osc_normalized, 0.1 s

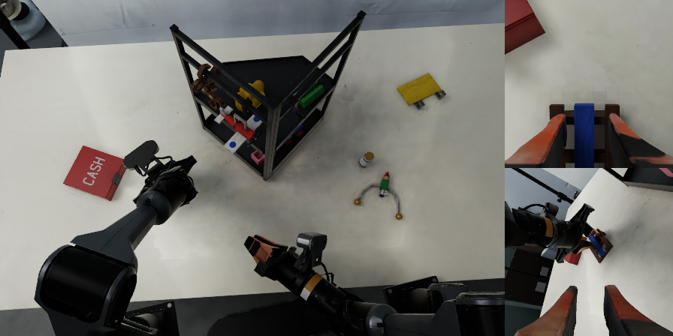R 158 52 137, 67 68 -30, 12 -50 -86, 25. L 344 261 35, 39 28 -88, 58 -81 0, 35. Camera 73 59 874, 31 -2 -95, -8 -100 -1

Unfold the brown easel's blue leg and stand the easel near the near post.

[0.000, 0.000, 0.000, 0.000, 0.000, 0.000, 0.48, 0.000, 0.000, 0.000, -0.001, 0.000, -0.010, 0.36]
